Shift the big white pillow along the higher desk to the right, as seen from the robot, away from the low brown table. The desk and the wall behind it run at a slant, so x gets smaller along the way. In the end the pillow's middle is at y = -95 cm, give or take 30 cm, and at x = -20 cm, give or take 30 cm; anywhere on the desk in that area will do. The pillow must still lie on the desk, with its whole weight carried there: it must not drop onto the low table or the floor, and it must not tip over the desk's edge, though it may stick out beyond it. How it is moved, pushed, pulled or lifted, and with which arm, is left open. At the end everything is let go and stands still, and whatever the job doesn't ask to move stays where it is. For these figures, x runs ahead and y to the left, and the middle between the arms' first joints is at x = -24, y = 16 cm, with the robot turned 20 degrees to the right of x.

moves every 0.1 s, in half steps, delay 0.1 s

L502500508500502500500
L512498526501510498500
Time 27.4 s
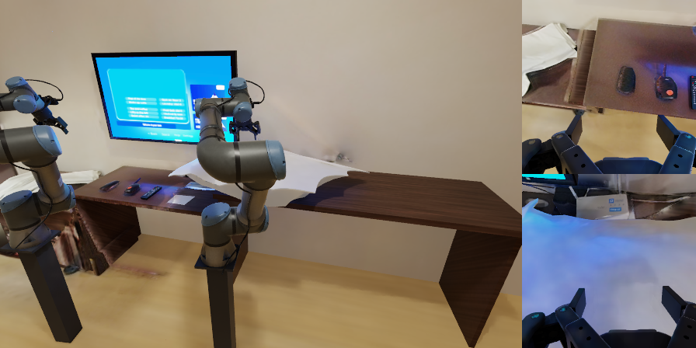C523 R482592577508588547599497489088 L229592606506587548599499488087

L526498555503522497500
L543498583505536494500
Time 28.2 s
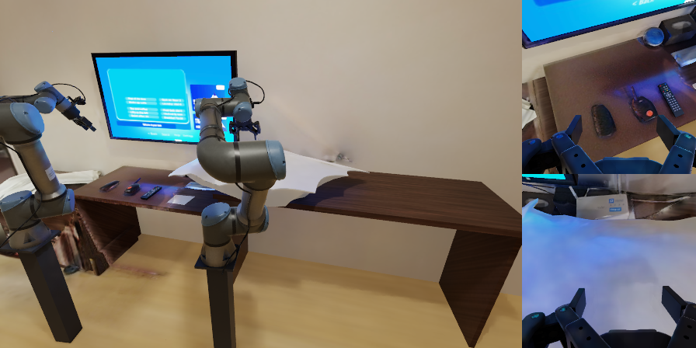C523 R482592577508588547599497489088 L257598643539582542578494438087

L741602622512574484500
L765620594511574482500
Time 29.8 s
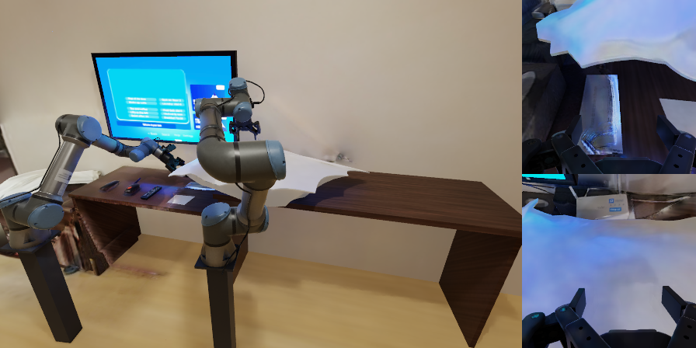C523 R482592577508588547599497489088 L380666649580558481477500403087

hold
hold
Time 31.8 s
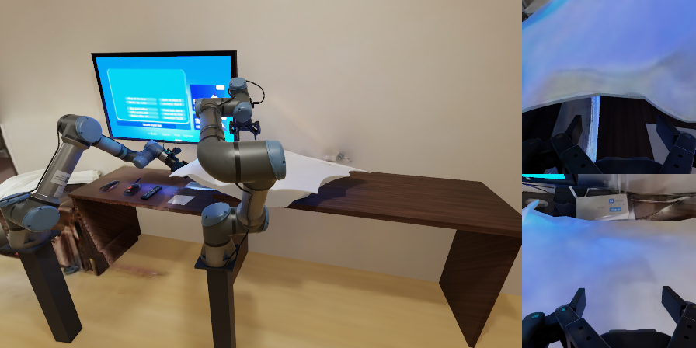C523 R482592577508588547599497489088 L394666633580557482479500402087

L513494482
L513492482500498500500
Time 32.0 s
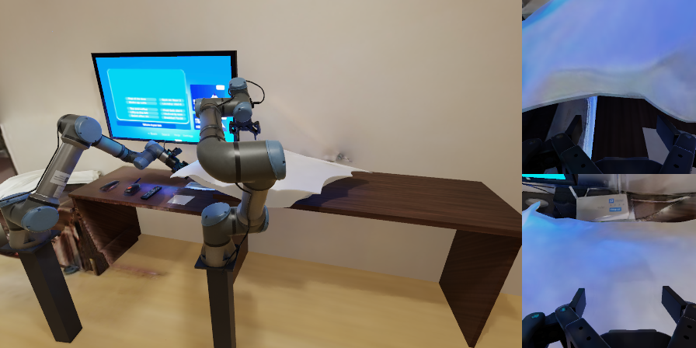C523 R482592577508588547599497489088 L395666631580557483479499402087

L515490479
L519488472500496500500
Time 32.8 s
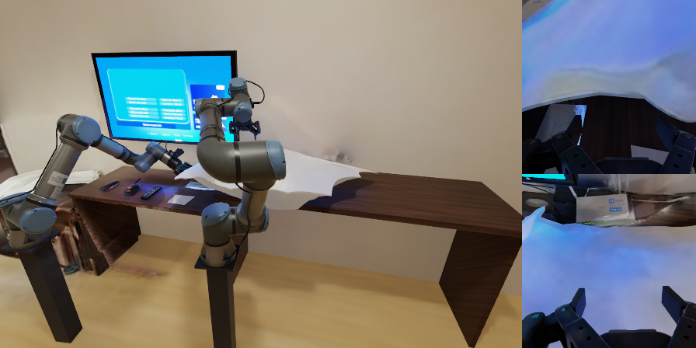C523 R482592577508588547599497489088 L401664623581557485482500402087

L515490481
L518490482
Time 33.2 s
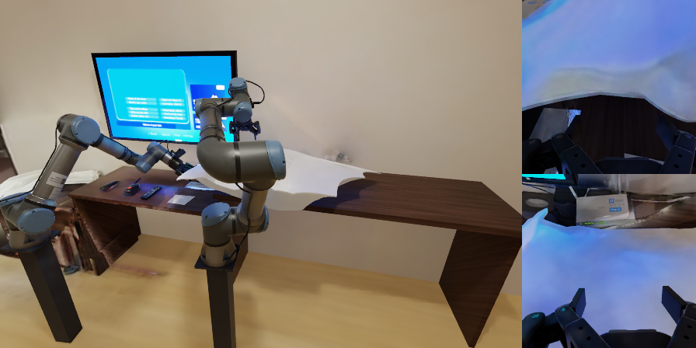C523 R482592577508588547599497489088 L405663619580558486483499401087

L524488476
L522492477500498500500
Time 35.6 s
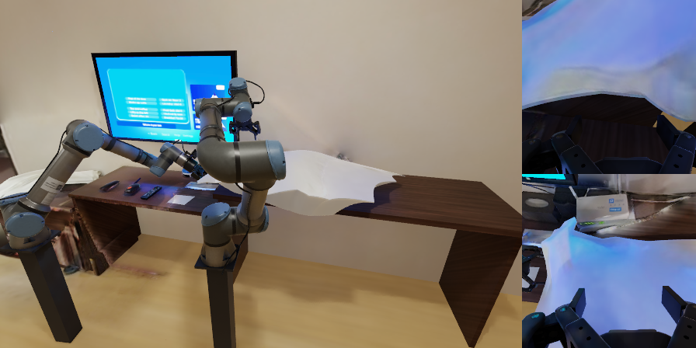C523 R482592577508588547599497489088 L432659601581558489488499401087

L524498491
L532498489
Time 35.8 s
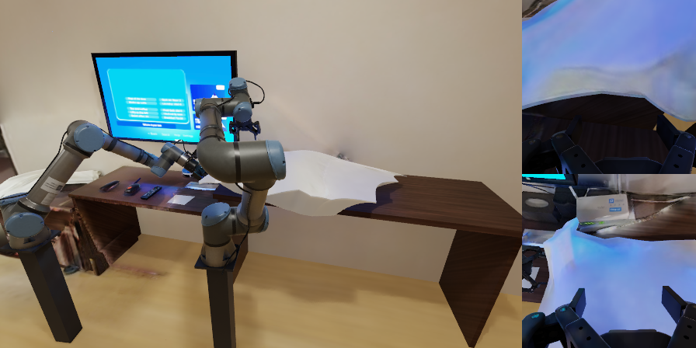C523 R482592577508588547599497489088 L434659601581558490488499401087

L532500489
L532500489
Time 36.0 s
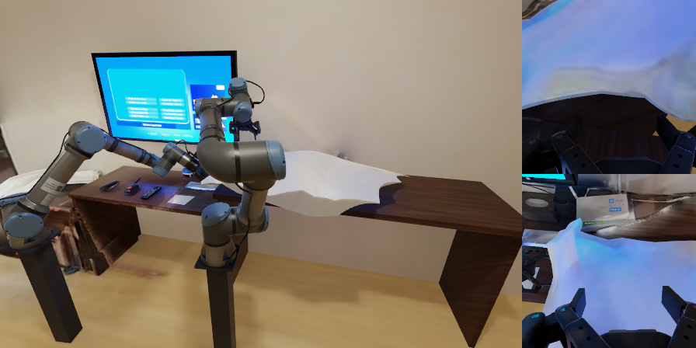C523 R482592577508588547599497489088 L437658600581558490488499401087

L532500489
L533498491
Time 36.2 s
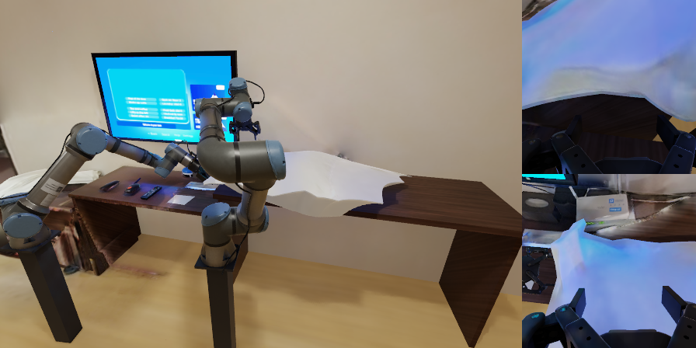C523 R482592577508588547599497489088 L440659599581558490488499401087

L531498491
L521498492
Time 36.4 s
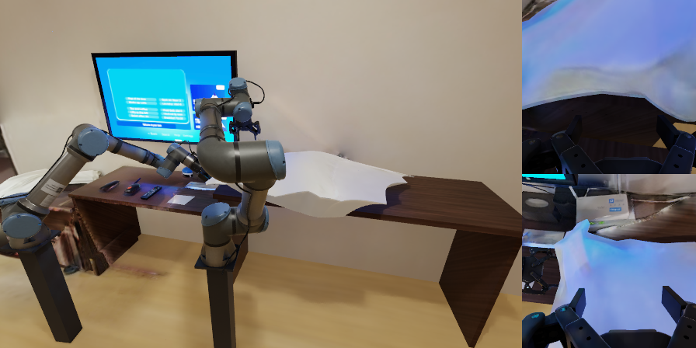C523 R482592577508588547599497489088 L443659598581558490488499401087

L523500491
L525500493
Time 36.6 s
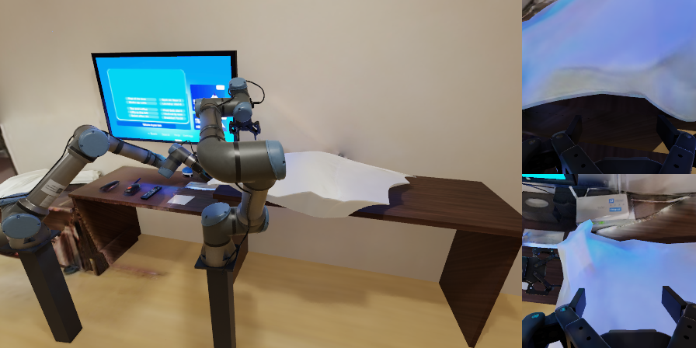C523 R482592577508588547599497489088 L445659597581558490488499401087

L533498491
L531498491
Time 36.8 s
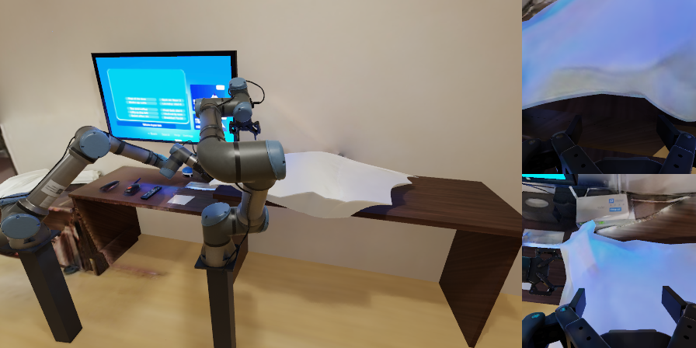C523 R482592577508588547599497489088 L447659596581558490488499401087

L533498491
L533500492
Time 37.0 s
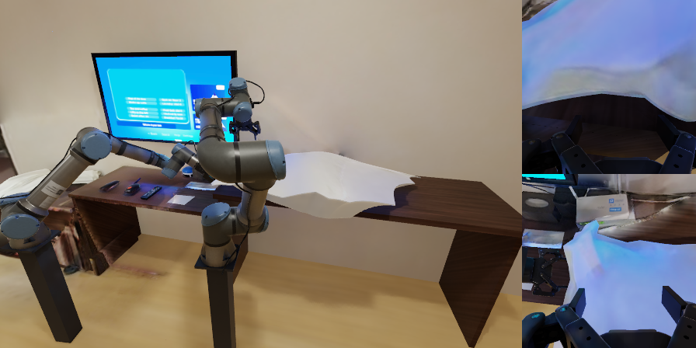C523 R482592577508588547599497489088 L450658596581558490488499401087

L533500491
L533500491
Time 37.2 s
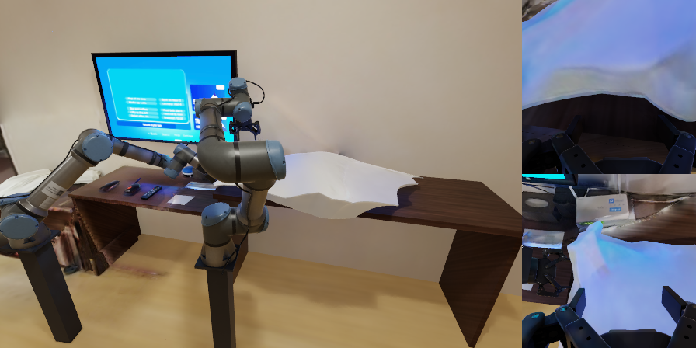C523 R482592577508588547599497489088 L454659595581558490488499401087

L523498493
L500498500
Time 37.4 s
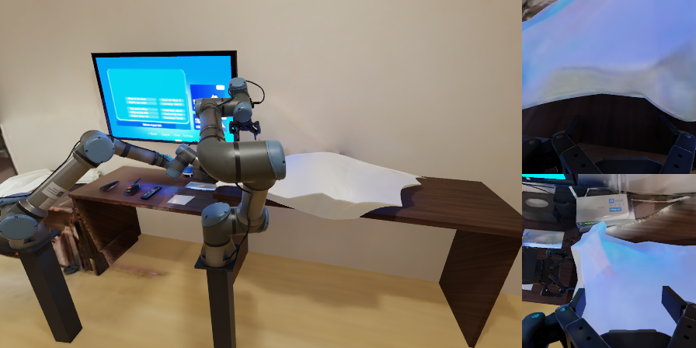C523 R482592577508588547599497489088 L456659594581558490488499401087

L478500504
L467498508
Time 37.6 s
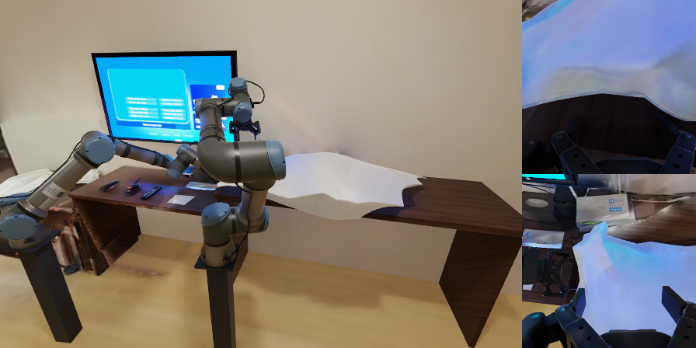C523 R482592577508588547599497489088 L456659594581558489488499401087

L465496510
L467496509
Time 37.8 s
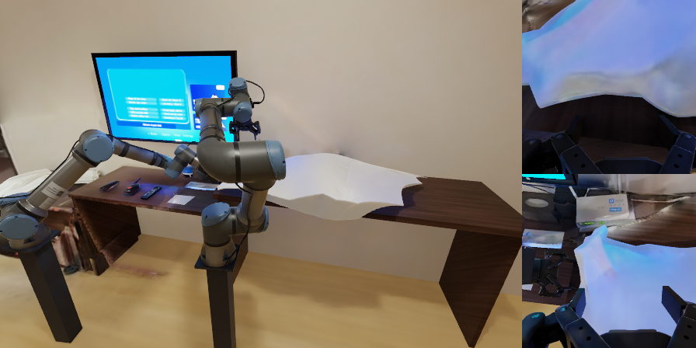C523 R482592577508588547599497489088 L453659595581558489488499401087

L467496508
L467494508
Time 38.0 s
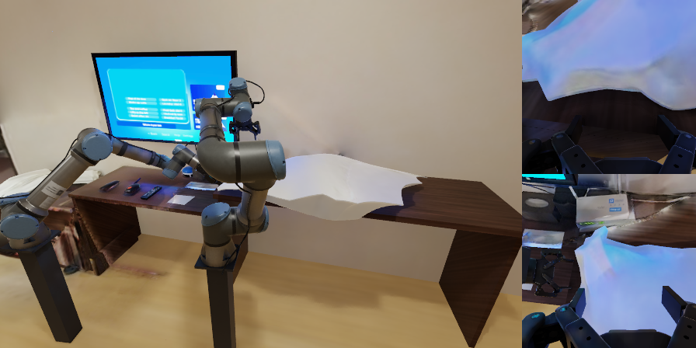C523 R482592577508588547599497489088 L449659595581558489488499401087

L467494509
L479494508
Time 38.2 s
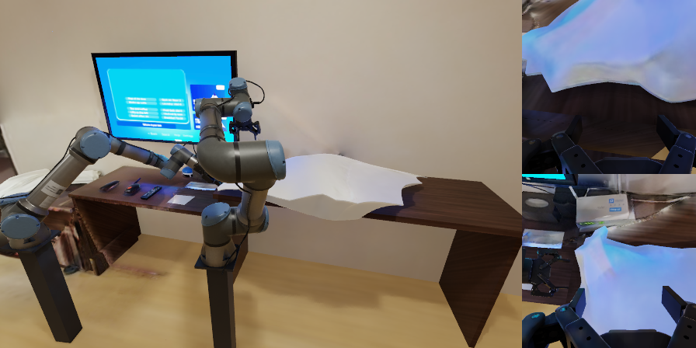C523 R482592577508588547599497489088 L447659596581558489488499401087

L483486505
L485476504
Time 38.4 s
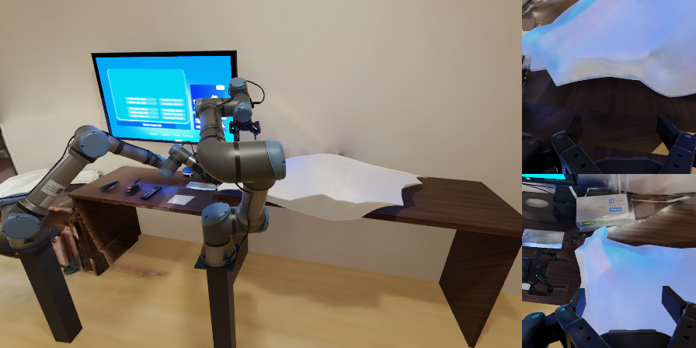C523 R482592577508588547599497489088 L445659596581558489488499401087

L479468506
L479468506
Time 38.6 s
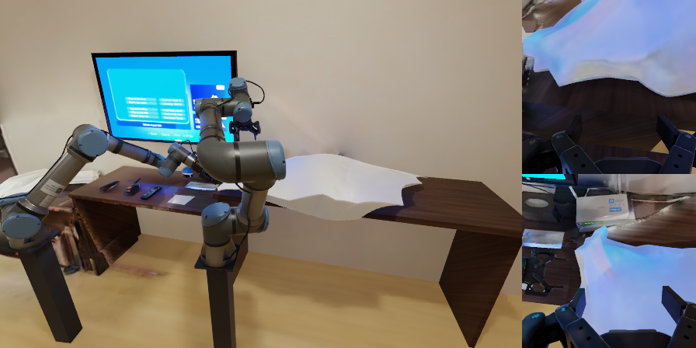C523 R482592577508588547599497489088 L444657597581558489488499401087

L479470506
L479470506
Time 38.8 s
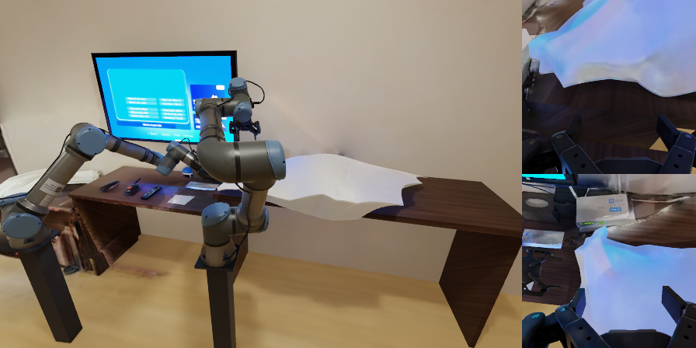C523 R482592577508588547599497489088 L442655597581558489488499401087

L479470506
L478470504
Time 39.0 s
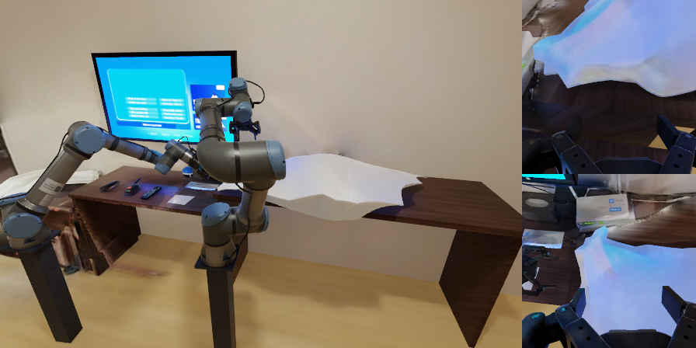C523 R482592577508588547599497489088 L440652597581558489488499401087

L487478504
L492488502
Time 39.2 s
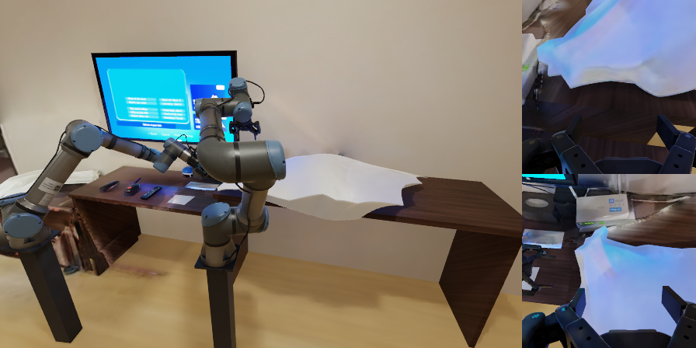C523 R482592577508588547599497489088 L438650598581558489488499401087

L499494502
L499494502
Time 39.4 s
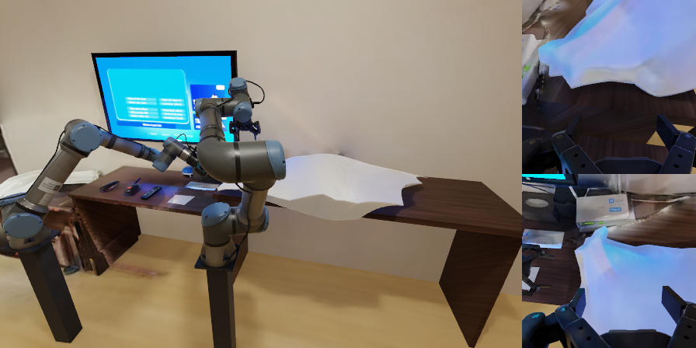C523 R482592577508588547599497489088 L438650598581558489488499401087

L499494502
L498496501
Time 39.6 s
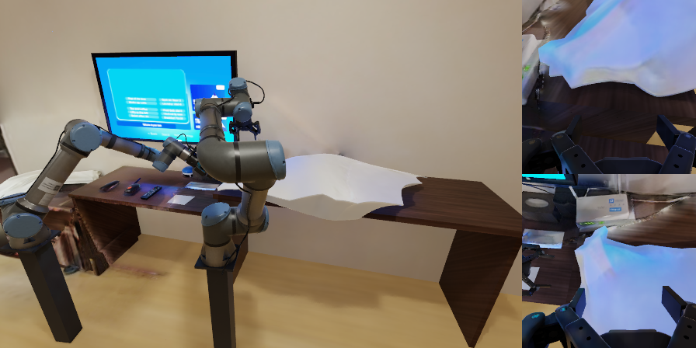C523 R482592577508588547599497489088 L438650598581558489488499401087

L498496501
hold
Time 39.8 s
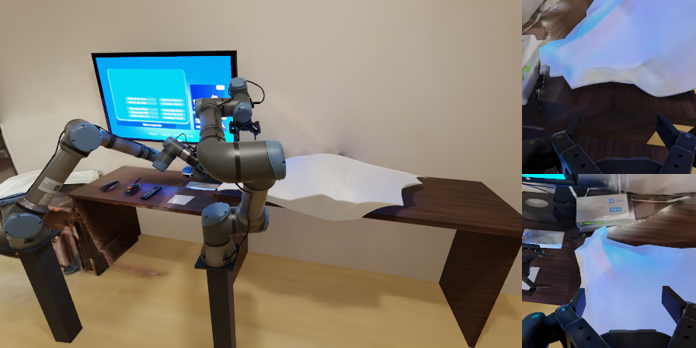C523 R482592577508588547599497489088 L438649598581558489488499401087

hold
hold
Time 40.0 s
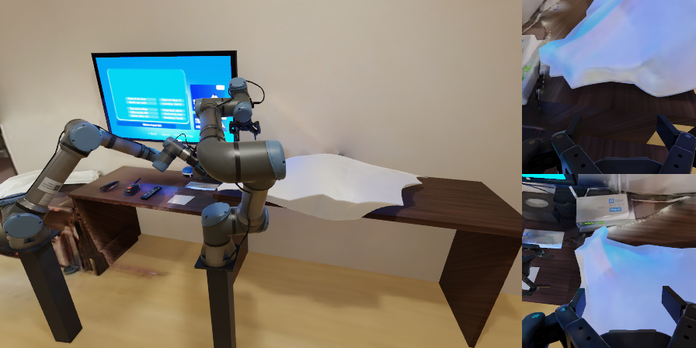C523 R482592577508588547599497489088 L438649598581558489488499401087

hold
hold
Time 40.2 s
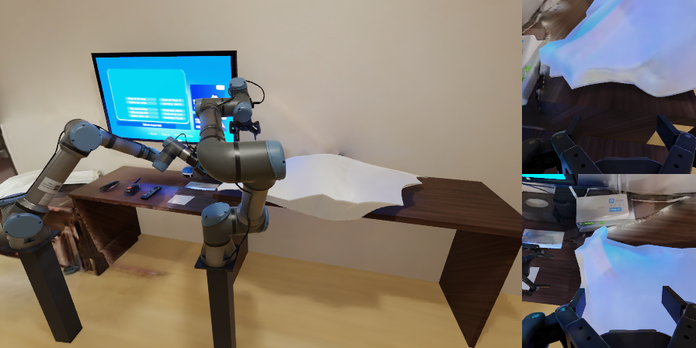C523 R482592577508588547599497489088 L438649598581558489488499401087

hold
hold
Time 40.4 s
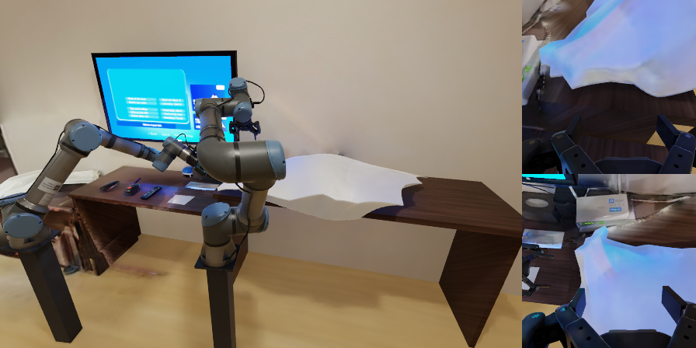C523 R482592577508588547599497489088 L438649598581558489488499401087

done
